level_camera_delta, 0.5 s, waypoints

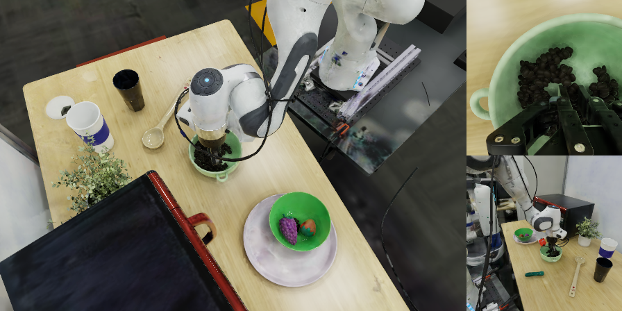R -61 924 466, 0 100 0, 22 0 -97, 17. Camera 940, -1 89 45, 100 1 0

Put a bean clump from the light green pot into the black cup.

R501425500500500500483
